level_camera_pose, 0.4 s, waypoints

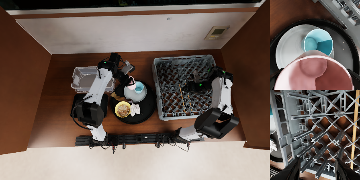R 330 720 272, -45 88 13, 89 45 -3, 45. L -43 712 340, 56 83 5, 61 -37 -71, 75. Camera 895, -1 93 36, 100 1 0
R583680318455588513589545497045 L489678335556583505561463429075

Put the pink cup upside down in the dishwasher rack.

R563671319426563524563577495062 L492670332579561507555435448035
